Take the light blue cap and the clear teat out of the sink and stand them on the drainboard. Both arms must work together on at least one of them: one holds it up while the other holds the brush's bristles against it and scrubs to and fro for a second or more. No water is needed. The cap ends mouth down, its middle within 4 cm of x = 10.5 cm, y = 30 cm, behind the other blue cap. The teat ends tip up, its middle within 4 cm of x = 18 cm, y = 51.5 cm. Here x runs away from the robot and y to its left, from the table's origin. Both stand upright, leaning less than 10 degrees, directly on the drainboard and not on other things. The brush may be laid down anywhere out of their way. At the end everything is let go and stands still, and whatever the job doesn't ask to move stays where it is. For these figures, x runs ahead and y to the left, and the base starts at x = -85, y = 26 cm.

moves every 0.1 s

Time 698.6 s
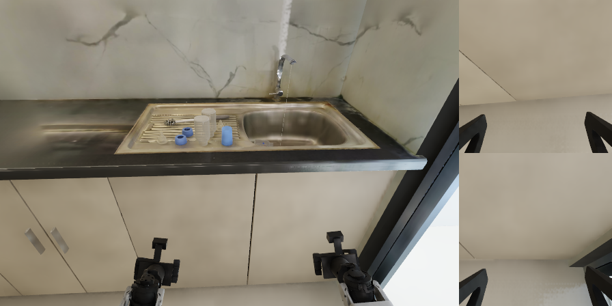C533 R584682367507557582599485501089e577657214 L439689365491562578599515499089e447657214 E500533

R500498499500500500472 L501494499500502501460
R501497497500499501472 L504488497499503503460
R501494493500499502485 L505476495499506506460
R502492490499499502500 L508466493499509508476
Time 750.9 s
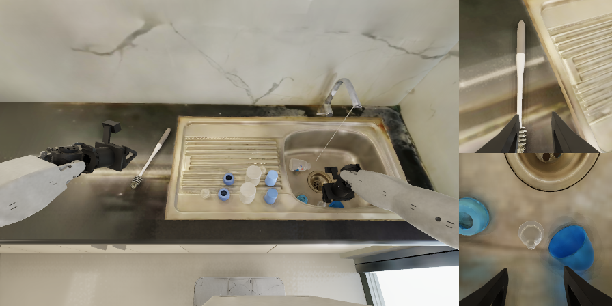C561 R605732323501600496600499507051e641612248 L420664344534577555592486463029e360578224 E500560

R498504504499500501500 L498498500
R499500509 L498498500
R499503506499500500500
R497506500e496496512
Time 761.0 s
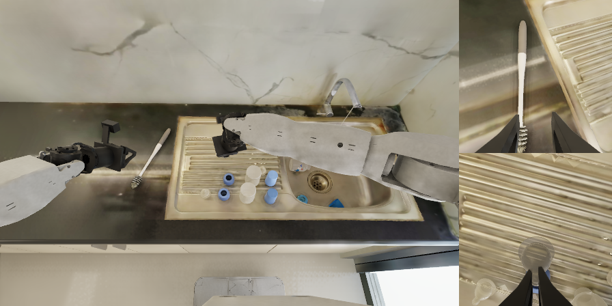C561 R495682353486597519596508527005e596603294 L419664344533577555592486464029e359578224 E500560

R465521494496498496500
R473522497496499495500
R482523496496499496500
R488520496497499497500
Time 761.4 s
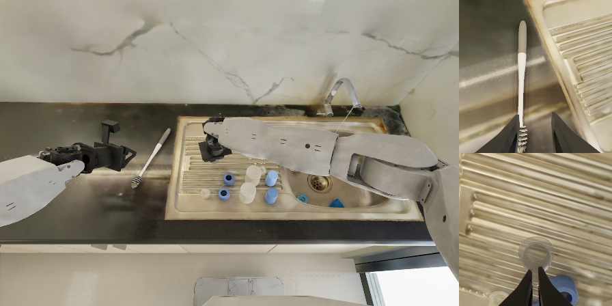C561 R486691352491599515596504528005e582606295 L419664344533577555592486464029e359578224 E500560

R492517497498500497500
R493513498498500498500
R494510498498499498500
R493507497
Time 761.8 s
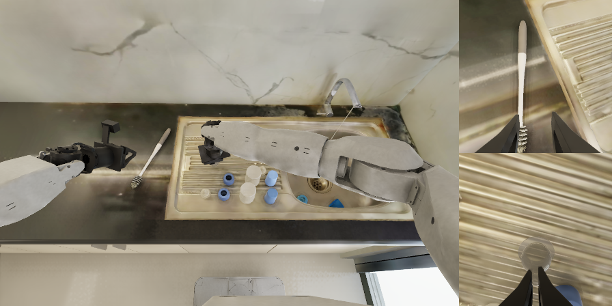C561 R486697352495599512596502527005e577608295 L419664344533577555592486464029e359578224 E500560

R493506497498499499500
R494507497
R495507498
R494507497499500499500
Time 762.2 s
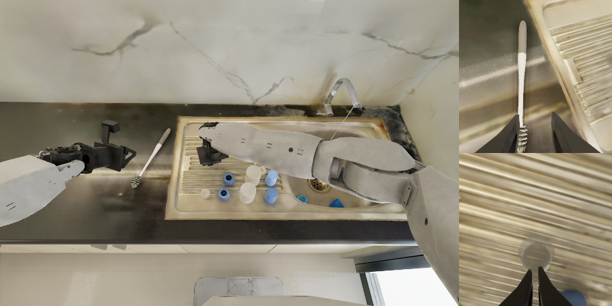C561 R484699352496599511596501527005e574609295 L419664344533577555592486464029e359578224 E500560

R495504497
R495501497
R497499498
R497499498
R497498498
R497499498
R498499498
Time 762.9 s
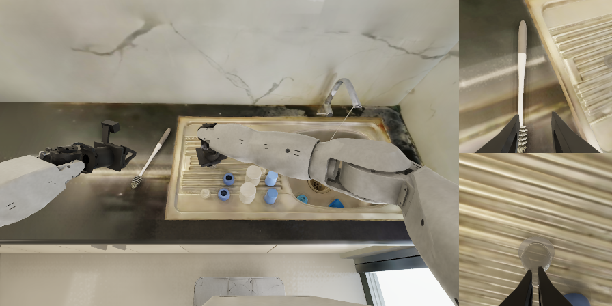C561 R484700352496599510596501527005e573609294 L419664344533577555592486464029e359578224 E500560

R498499499
hold
hold
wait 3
R500499500500500500531
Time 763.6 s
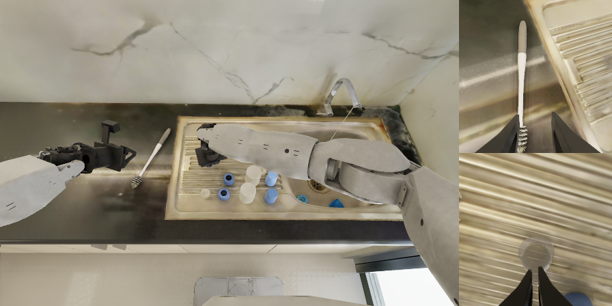C561 R483700351496599510596501528011e573609294 L419664344533577555592486464029e359578224 E500560

R500499499500500500531
R500499499500500500519
hold
hold
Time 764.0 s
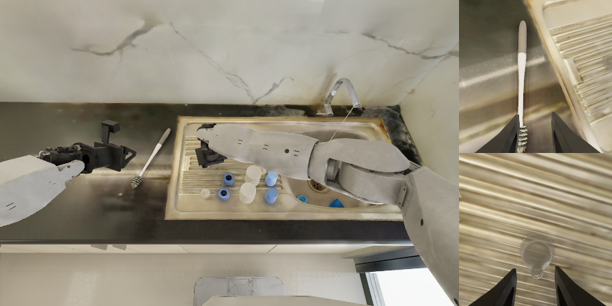C561 R483700351496599510596501527035e573609294 L419664344533577555592486464029e359578224 E500560

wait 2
R501494501
R502488501501500500500
R503475500504500502500
R508465500505501503500
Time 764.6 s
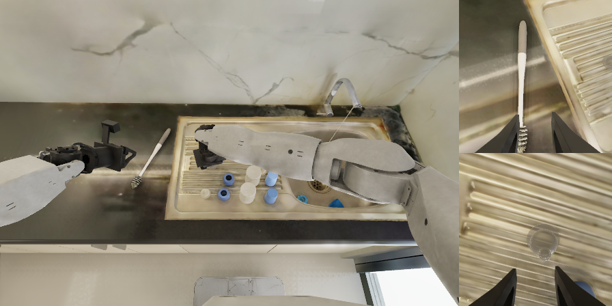C561 R482695348495599513596501529035e577608295 L419664344533577555592486464029e359578224 E500560

R517457500507502507500
R523452499509502509500e557487497
R533455491510503513500
R537460483509503515500
